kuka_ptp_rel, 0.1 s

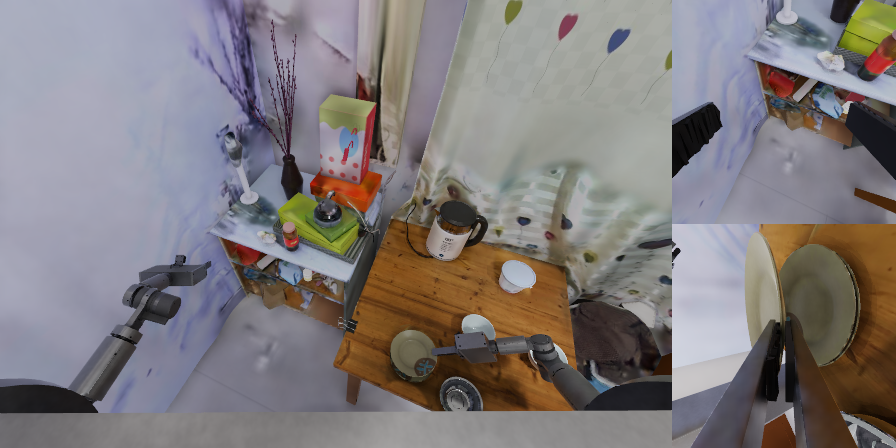R joints 94 -69 -72 -38 76 75 -41, 382 -323 94, 8 85 -53, 0 -53 -85, 4. L joints 82 82 -93 -80 12 43 -19, 641 514 237, 75 -3 -66, -1 -100 3, 96. Torso joints 340. Base. Camera 62 0 1104, 66 1 -75, 0 -100 -1

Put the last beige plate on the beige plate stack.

R: PTP_REL {A1 0.59, A2 0.00, A3 0.00, A4 1.64, A5 0.01, A6 -0.33, A7 -1.12}
R: GRIP(0.0)
